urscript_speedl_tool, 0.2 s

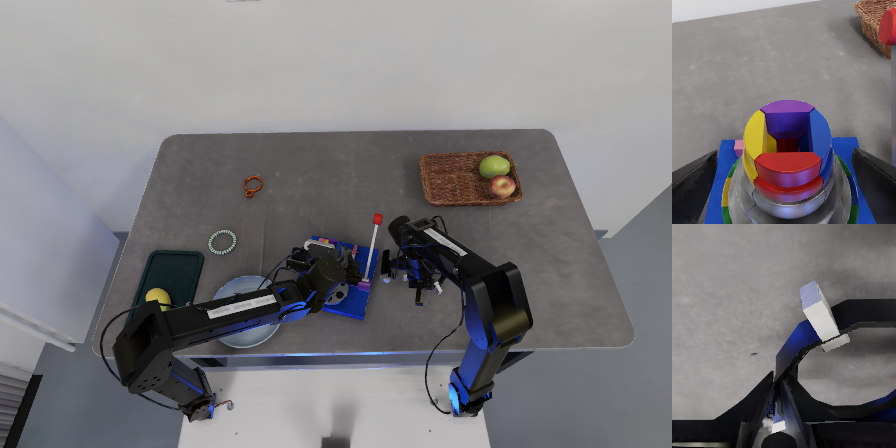R 207 927 394, 26 96 -5, 20 0 98, 4. L -31 809 429, 22 50 84, 97 1 -25, 83. Camera 986, -2 85 53, 100 3 0

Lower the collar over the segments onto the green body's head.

speedl(in_tool([-0.005, 0.001, -0.013, 0.01, -0.01, 0.00]), a=5) # right
rq_move(255) # right
speedl(in_tool([0.000, 0.000, 0.000, 0.00, 0.00, 0.00]), a=5) # left
rq_move(4) # left
